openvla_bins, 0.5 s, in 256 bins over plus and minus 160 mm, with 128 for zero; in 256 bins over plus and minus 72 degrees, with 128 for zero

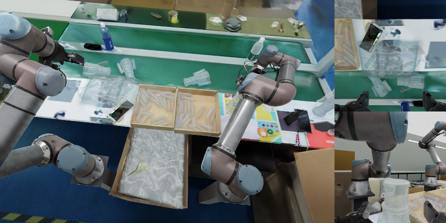R 472 -122 1090, -60 69 -40, -80 -54 26, 87. L -422 -217 791, 4 6 100, -99 -11 5, 87. Camera 1003, 2 -51 -86

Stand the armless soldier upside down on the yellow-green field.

114 142 118 110 119 137 255 128 128 128 128 128 128 254
